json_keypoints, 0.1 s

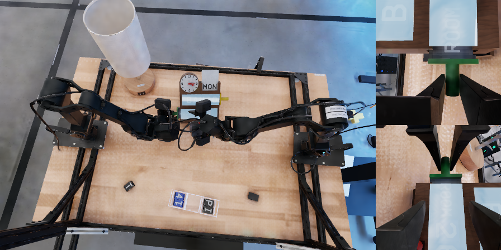R 79 36 97, 48 68 -55, 71 7 70, 45. L 102 119 68, 69 -35 -63, -69 -7 -72, 14. Camera -241 29 905, 34 2 -94, 7 -100 0
{"right": {"points": [21.7, -46.3, 163.7, 56.5, 33.2, 74.7, 102.1, 37.8, 120.1]}, "left": {"points": [18.9, 160.6, 143.9, 89.9, 117.7, 55.6, 113.4, 119.9, 79.9]}}

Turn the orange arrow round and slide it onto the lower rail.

{"right": {"points": [21.7, -46.4, 163.6, 56.1, 33.2, 74.3, 102.5, 37.8, 120.4]}, "left": {"points": [19.2, 158.0, 143.4, 94.5, 115.3, 59.7, 108.5, 116.5, 74.0]}}
